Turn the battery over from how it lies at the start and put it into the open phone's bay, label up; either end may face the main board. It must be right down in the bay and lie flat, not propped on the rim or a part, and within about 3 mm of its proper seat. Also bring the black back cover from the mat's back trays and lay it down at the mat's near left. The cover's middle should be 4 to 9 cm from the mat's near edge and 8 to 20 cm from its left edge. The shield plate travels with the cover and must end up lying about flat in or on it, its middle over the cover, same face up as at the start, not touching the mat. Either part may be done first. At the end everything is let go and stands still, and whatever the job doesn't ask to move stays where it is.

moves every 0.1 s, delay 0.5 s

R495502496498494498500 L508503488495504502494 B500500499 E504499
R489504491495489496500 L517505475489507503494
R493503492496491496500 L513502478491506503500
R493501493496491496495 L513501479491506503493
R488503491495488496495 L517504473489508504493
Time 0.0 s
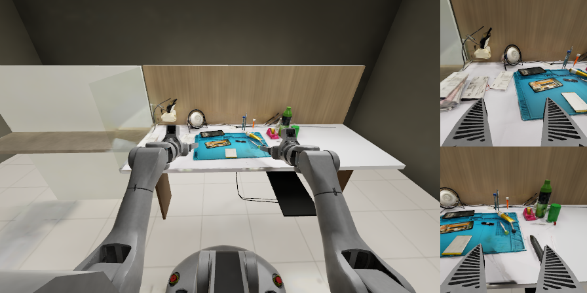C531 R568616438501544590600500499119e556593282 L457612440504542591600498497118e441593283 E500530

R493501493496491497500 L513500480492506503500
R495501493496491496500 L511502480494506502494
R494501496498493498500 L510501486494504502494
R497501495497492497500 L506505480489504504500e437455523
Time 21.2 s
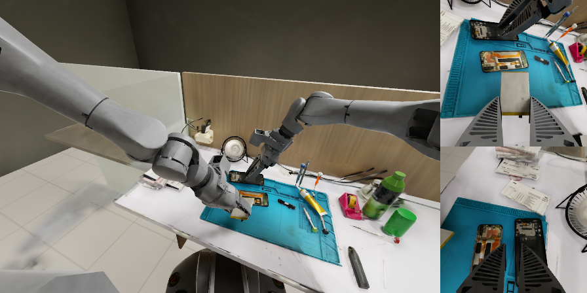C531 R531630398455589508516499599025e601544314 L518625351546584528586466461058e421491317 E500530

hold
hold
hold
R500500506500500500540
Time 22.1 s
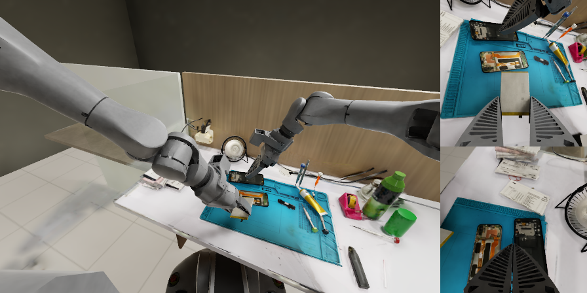C531 R531630399455589508516499599007e601544314 L518625351546584528585466461058e421491317 E500530

R499499509500499500514
R500499509500499500508
R500500505
R499501504500499499514
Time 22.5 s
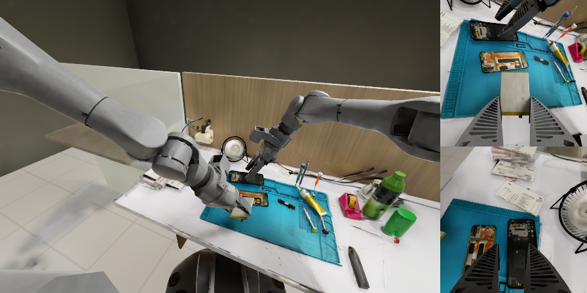C531 R531629403455589507516500599058e595544317 L518625351546584528585466461058e421491317 E500530

R500501505500499499513
R499500506500499500507e489496505
R499500506e488496505
R498495507
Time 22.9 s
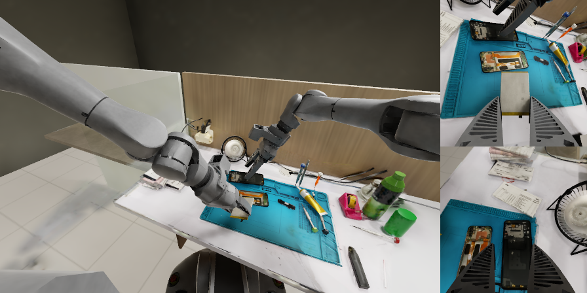C531 R531629406454589506515501599074e591544319 L518625351546584528585466461058e421491317 E500530

R498497502
R499499500
hold
hold
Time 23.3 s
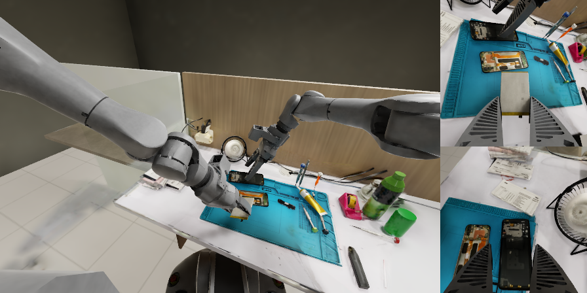C531 R532630408455589505514501599086e588544321 L518625351546584528585466461058e421491317 E500530

hold
R499502500
R499505500
R499507499
R499510498
R500510499
R500510499
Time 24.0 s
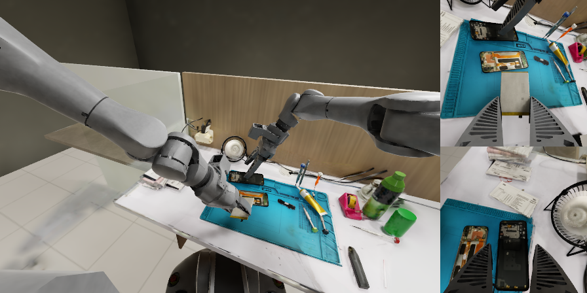C531 R531629409455589506514500599086e586544321 L518625351546584528585466461058e421491317 E500530

R500510499501500499500e504500499
R500511499e505500498
R500505501
R500505502
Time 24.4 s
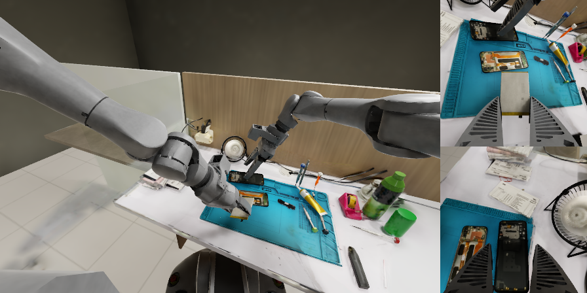C531 R531631410455589506514500599086e585544321 L518625351546584528585466461058e421491317 E500530

R500507501
R500509499
R500510499
R500510499
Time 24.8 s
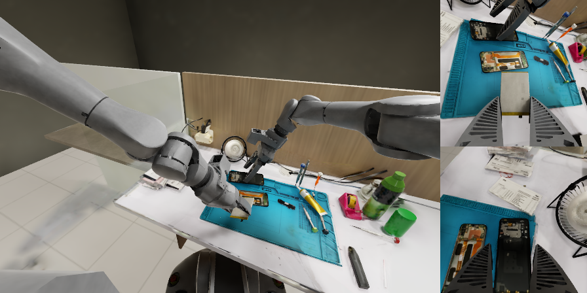C531 R531634409455589506513500599086e585545321 L518625351546584528585466461058e421491317 E500530

R500509499
R501508499
R501507499
R501505499
